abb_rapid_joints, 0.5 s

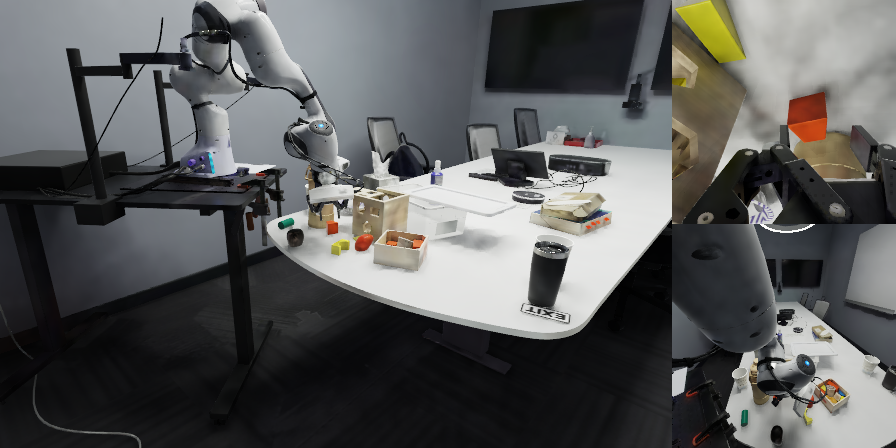R joints -60 47 29 -129 -2 157 -138, 441 -138 70, 1 41 -91, -98 -19 -10, 57. Camera 612 -1441 490, -11 94 -32, 99 11 0
MoveAbsJ [-59.9,47.0,29.4,-128.5,-2.1,157.3,-137.5], vmax, fine, tool0;
g_MoveTo 56.8;

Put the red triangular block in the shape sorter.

MoveAbsJ [-57.7,53.0,28.4,-125.3,-2.6,160.6,-138.0], vmax, fine, tool0;
